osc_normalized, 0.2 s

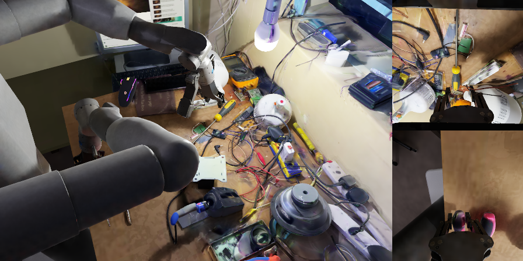R 143 119 40, -24 14 -96, 97 -4 -25, 30. L 590 124 99, 30 5 -95, -42 90 -9, 44. Camera 207 -435 825, 30 53 -80, 87 -49 0

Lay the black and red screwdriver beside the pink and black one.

[0.005, 0.003, -0.035, 0.000, 0.000, 0.000, 1.00, 0.018, 0.001, -0.012, 0.033, -0.016, -0.019, -0.24]
